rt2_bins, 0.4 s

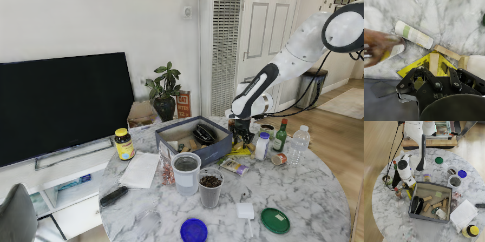R 622 -191 18, -1 1 -100, -99 12 1, 54. Camera 247 571 577, 66 -60 -45, -69 -72 -5

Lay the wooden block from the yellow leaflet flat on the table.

0 128 128 128 128 128 128 111
